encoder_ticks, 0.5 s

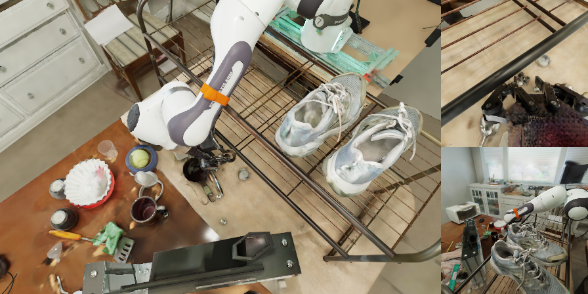R joints 7 70 -12 -60 30 95 24, 606 94 43, -51 34 -79, 59 81 -4, 54. Camera 833 361 790, -30 -35 -89, -75 66 -1
2132,2848,1914,1363,2392,3130,2321,54

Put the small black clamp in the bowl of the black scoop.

2148,2844,1911,1332,2392,3150,2370,36
